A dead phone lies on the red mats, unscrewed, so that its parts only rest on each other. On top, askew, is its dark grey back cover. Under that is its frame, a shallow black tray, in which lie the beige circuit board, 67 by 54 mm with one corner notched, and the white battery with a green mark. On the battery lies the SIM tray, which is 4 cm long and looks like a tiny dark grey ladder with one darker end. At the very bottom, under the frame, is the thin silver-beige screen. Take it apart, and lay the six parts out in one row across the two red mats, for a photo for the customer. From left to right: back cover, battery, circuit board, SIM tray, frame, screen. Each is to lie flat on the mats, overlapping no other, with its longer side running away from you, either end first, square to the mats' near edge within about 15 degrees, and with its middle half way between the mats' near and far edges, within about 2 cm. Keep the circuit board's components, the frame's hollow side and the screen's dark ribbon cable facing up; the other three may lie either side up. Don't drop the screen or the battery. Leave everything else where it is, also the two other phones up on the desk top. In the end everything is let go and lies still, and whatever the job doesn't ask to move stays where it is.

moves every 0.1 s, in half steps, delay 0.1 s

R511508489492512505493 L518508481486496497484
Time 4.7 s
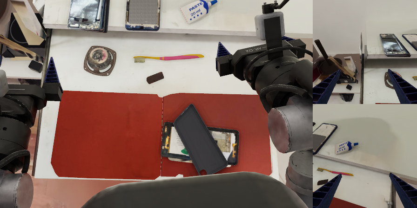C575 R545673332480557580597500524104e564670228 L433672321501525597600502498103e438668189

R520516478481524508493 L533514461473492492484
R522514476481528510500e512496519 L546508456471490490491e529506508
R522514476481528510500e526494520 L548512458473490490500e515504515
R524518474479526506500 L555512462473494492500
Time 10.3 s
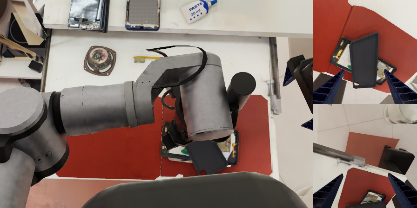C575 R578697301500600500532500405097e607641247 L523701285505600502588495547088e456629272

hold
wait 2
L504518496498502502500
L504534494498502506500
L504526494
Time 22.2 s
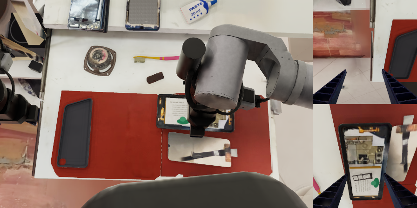C575 R521706301500600500496500400078e585629277 L423697291500600499600500497078e388604244

R495520532
R501518518
R497524514
R499522510
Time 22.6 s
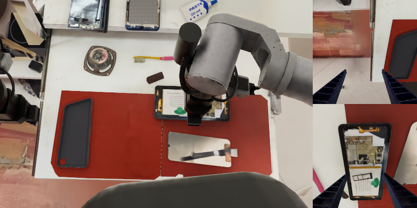C575 R520710306500600500497500400078e582630278 L423697291500600499600500497078e388604244

R502516502
R500510500500500500516
R500506498500500500516
R500504500500500500511
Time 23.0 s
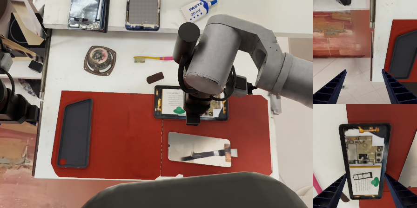C575 R520712307500600500497500400092e581631278 L423697291500600499600500497078e388604244

R502504500
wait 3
R500490498
R500476500
R500460502500500500484
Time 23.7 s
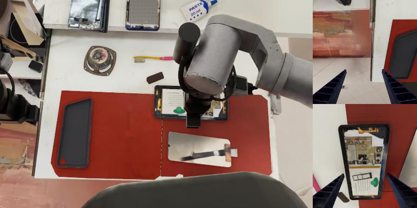C575 R520710307500600500497500400093e582630278 L423697291500600499600500497078e388604244

R500450502502500500484
R498468502502500500491e504496500
R498490500e500506498
R498502496
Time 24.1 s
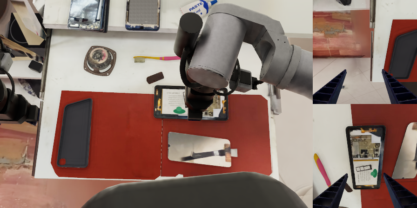C575 R520704307501600500496500400077e582628279 L423697291500600499600500497078e388604244

hold
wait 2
R498500494e502500500
R500502478502502500500e508498497
R502506456502506498500e519494493
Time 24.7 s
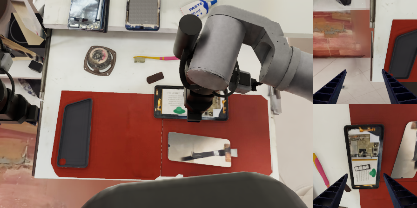C575 R520704305500600501496501400077e584628278 L423697291500600499600500497078e388604244

R505508434502506498500e523492492
R507508418502506498500e527492490
R510506406500506500500e527492488
R508504406498506502500e527492488
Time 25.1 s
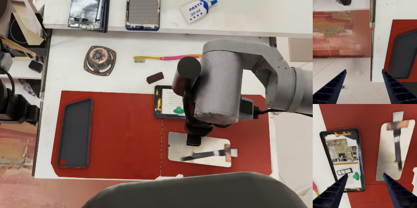C575 R521705289501600502489502401077e588627276 L423697291500600499600500497078e388604244

R508502422496504502500e521494492
R506502450e512496495
R506502480e506498497
R502500494
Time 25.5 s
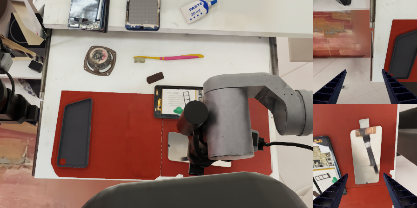C575 R522706279500600501487501401077e591626275 L423697291500600499600500497078e388604244

hold
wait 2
R512510499
R524518496
R523528494
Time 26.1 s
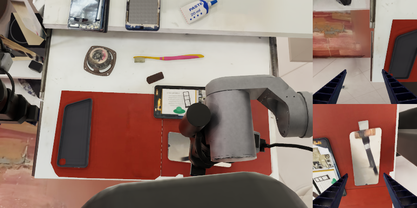C575 R524707278500600501487501401077e592626274 L423697291500600499600500497078e388604244

R512532495498498500500
R508528499
R504522500
R500512500
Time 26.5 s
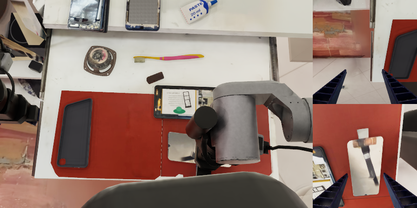C575 R526712278500600500488500401077e594628272 L423697291500600499600500497078e388604244

R500506498
R500502500500500500477
R500502500500500500477
R500502500500500500488
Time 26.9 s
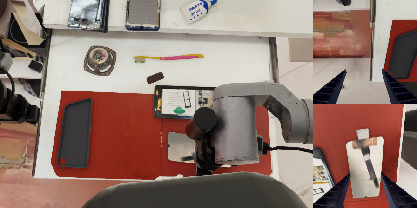C575 R526713278500600500488500401066e594628272 L423697291500600499600500497078e388604244

R500502500500500500489
R500502500500500500489
R500502500500500500489
R500494500
R500488500
R500470500
R500456502
R498470504
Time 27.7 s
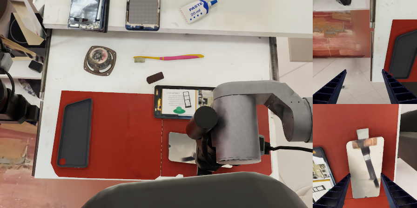C575 R526708277501600500488500401066e594627272 L423697291500600499600500497078e388604244

R498488504
R500496500
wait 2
R508498503500484500490
R518498503500468500490
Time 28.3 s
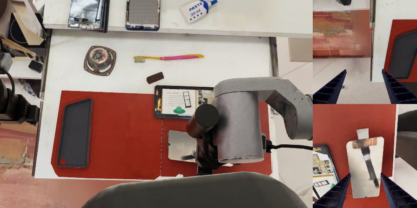C575 R526707278500600500493500400066e595625273 L423697291500600499600500497078e388604244

R522498506500464500490
R520500506500464500490
R519500508500466500490
R522500506500466500490
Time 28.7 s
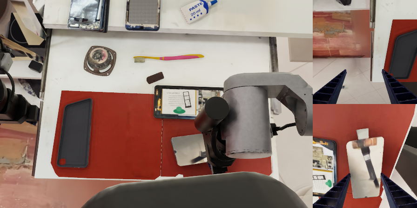C575 R530707279500600500521500402066e598621272 L423697291500600499600500497078e388604244

R522500506500466500490
R522500506500466498490
R521500508500464498490
R520500506500464500490
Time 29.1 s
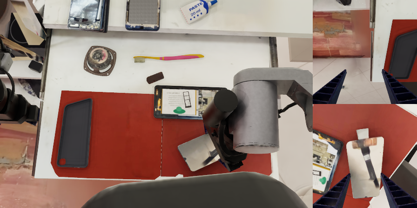C575 R534707280500600500547500412066e600618271 L423697291500600499600500497078e388604244

R522500506500466500490
R522500506500466500490
R519500508500466500490
R520500506500466500490
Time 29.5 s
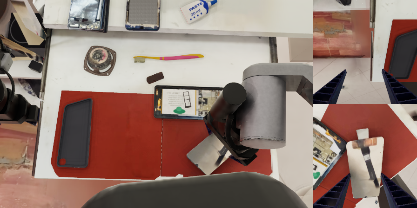C575 R538707280500600500569500428066e602615271 L423697291500600499600500497078e388604244

R522500506500464500490
R522500506500464498490
R521500508500466498490
R522500506500466500490
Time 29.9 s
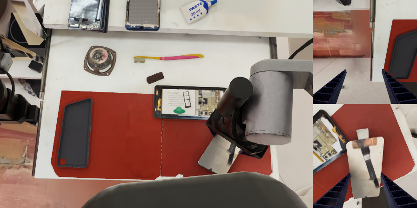C575 R542707281500600500587500450066e603613270 L423697291500600499600500497078e388604244

R522500506500466500490
R520500506500466500490
R520500506500466500490
R522500506500464500490
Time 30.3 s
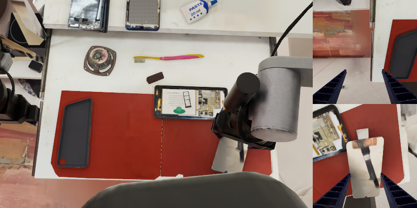C575 R546707282499600500597501475066e605611269 L423697291500600499600500497078e388604244

R535508509500464500490
R549518512500466498490
R542526507500484498490
R526528504
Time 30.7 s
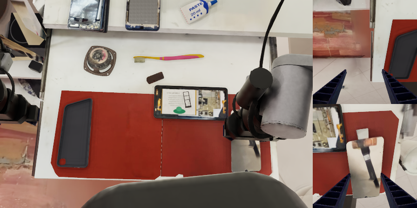C575 R554710284500600501600500497066e607610267 L423697291500600499600500497078e388604244

R514520501
R506512502
R502506502
hold
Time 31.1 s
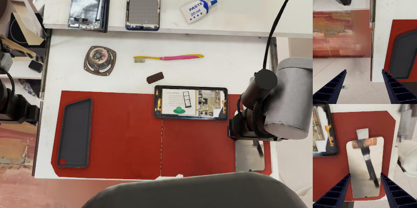C575 R555713284500600500600500497066e608611266 L423697291500600499600500497078e388604244

R500502500500500500514
R500502500500500500513
R500502500500500500509
hold
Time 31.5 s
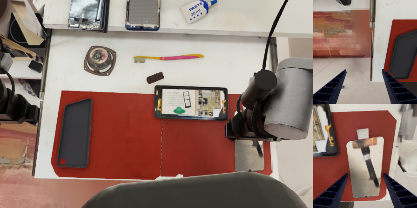C575 R555713284500600501600500497077e608610266 L423697291500600499600500497078e388604244

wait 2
R502488500
R502474500
R500458502500498500460
R498450502500498500460
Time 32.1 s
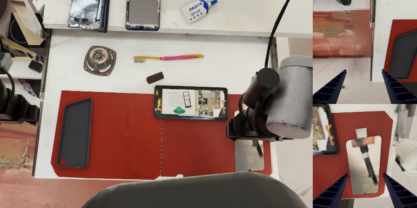C575 R556709284500600500600500497064e609609266 L423697291500600499600500497078e388604244

R498468504502500500460
R498488502502500500478
R500498500500500500491
hold
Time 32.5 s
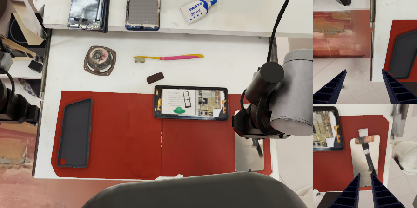C575 R555705284500600500600500497023e609606266 L423697291500600499600500497078e388604244

hold
hold
R487498509500516500540
R475498516500532500540
R466498521500536500540
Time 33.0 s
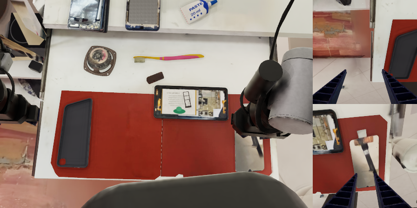C575 R553705286500600500599500485056e608607267 L423697291500600499600500497078e388604244

R468500521500536500540
R468500521500538500527
R468500519500538500511
R468498521502536502500
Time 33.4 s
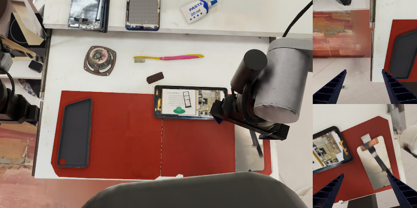C575 R547705290500600500590500457096e603610271 L423697291500600499600500497078e388604244

R468498521502536502500
R468500521500538500500
R468500521500536500500
R468498521500536500500
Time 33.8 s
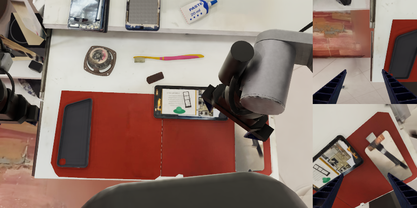C575 R540705294500600500575500434096e599613274 L423697291500600499600500497078e388604244

R468498521500538500500
R466500521500538500500
R468500519500536500500
R468498521502536500500
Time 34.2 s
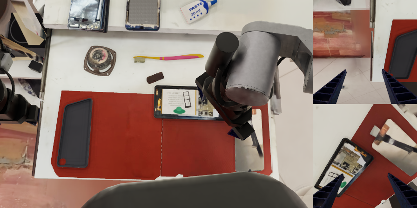C575 R534705298500600500553499415096e594615277 L423697291500600499600500497078e388604244

R468498521502536500500
R468498521500536500500
R468500521500538500500
R470500522502534500500
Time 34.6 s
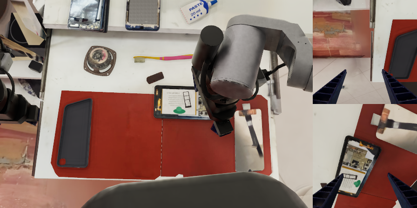C575 R527705302500600500527500404096e589618279 L423697291500600499600500497078e388604244

R477498516500528500500
R481498514500522500500
R487498509500512500500
R490498505500510500500
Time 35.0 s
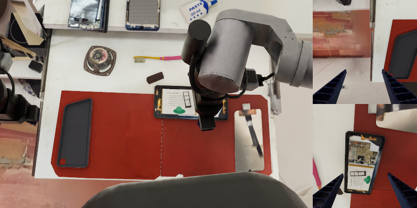C575 R523705304501600500512500401096e586619280 L423697291500600499600500497078e388604244

R489498507502514500500
R487500509502512500500
R487500507500512502500
R487498507500514502500
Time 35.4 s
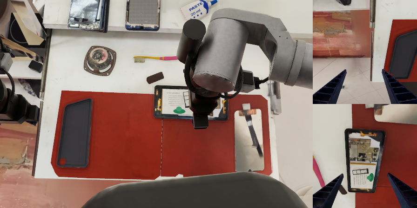C575 R522705306500600500502500400096e584620281 L423697291500600499600500497078e388604244

R489498507500512500500
R494500503
R498498504
hold
